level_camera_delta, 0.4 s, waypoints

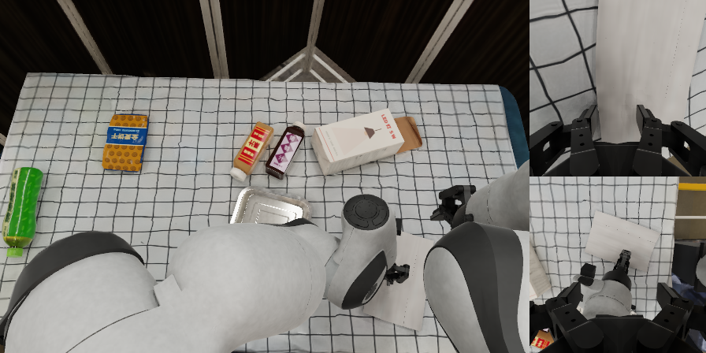R 283 563 104, 1 100 0, -1 0 -100, 85. L 261 841 86, 30 93 -21, 91 -35 -24, 44. Camera 872, 1 93 36, 100 -1 0

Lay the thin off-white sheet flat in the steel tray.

R500500501 L501501500500500500456
